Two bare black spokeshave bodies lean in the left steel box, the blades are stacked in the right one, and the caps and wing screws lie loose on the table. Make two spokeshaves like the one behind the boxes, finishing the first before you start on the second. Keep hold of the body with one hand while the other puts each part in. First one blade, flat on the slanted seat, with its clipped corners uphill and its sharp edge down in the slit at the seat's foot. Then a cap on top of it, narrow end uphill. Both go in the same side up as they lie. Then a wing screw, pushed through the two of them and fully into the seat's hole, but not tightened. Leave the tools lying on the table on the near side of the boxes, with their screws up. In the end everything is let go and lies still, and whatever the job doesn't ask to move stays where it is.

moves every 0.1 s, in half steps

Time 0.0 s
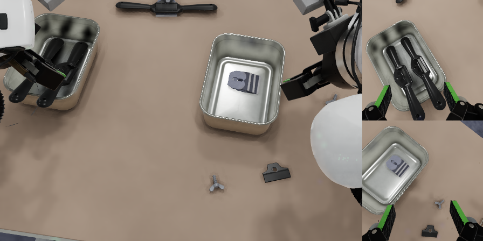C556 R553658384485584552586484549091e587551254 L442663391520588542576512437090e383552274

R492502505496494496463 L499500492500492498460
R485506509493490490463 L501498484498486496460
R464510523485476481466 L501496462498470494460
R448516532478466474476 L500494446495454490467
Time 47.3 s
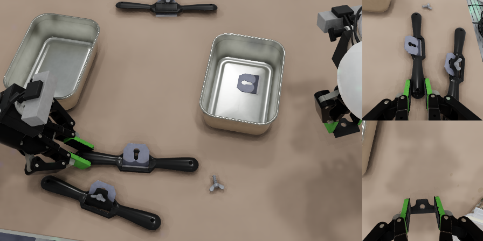C556 R565672368500600504596499528043e598552264 L461683358570571495493500400026e322594312

R417470486520510497490
R394484482526514498490
R376498479530516498490
R374502479532516500490
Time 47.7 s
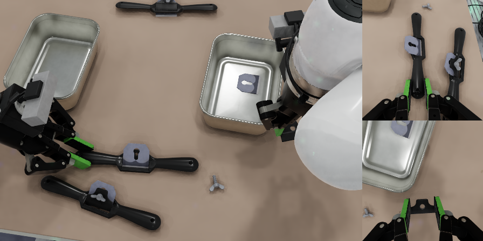C556 R542669364501598522598495518043e596552260 L461683358570571496493500400026e322594312

R374500483532516500490
R372502483532516502490
R371502485532516502490
R371500487534516502490
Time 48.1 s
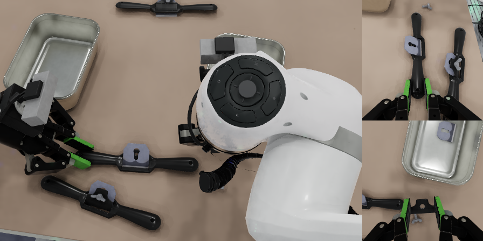C556 R514670359503590543600494506043e585552262 L461683358570571496493500400026e322594312

R371500487534516504490
R371498489534516506490
R387500492529512506490
R401500493524510504490
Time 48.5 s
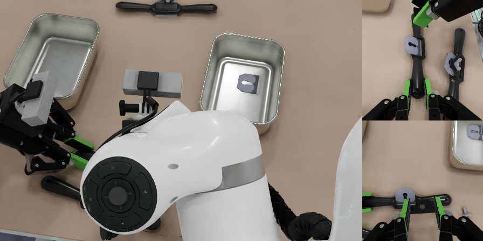C556 R491670355505580559600497496043e573554268 L461683358570571496493500400026e322594312

R438512504516506503490
R461524511512504501490
R487530517506502502490
R493526517
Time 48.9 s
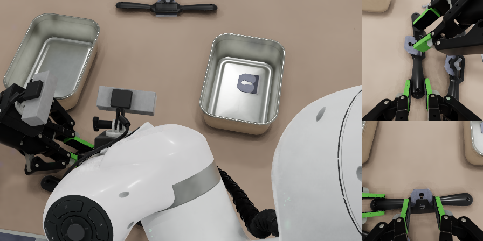C556 R482676356506576565600498492043e564557273 L461683358570571496493500400026e322594312

R499510510
R497500508
R496494504
R498494504
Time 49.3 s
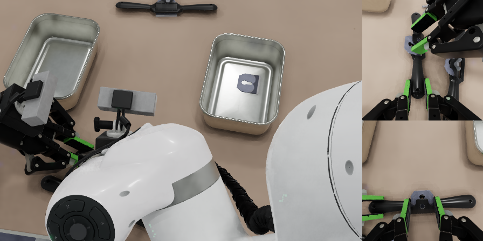C556 R482677357506575565600499492043e563558275 L461683358570571496493500400026e322594312

R500496502
R500496502
R500496502
hold
hold
